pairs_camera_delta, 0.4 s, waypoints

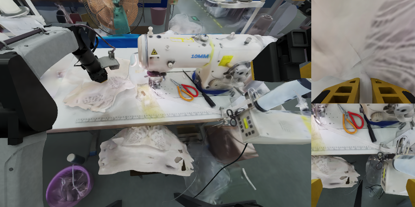R 243 -60 228, -8 8 99, 100 -4 8, 94. L -256 -124 569, -2 30 95, 54 81 -24, 9. Camera 459, 5 -55 -83

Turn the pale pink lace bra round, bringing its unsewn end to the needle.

R: position x=+0 y=+0 z=+0 | L: position x=-9 y=+6 z=-14 rotation rx=-3.6 ry=+9.8 rz=+34.2 grip=-6
